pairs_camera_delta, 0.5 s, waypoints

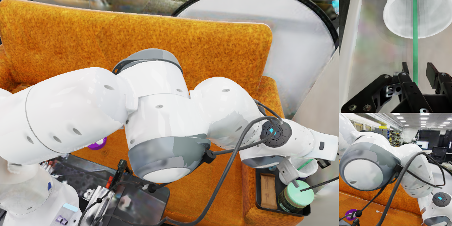R 495 122 777, 73 22 64, -28 -77 58, 32. Camera 1065, 0 -61 -79

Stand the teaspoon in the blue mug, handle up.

position x=-47 y=-13 z=-33 rotation rx=+0.3 ry=+0.1 rz=+0.3
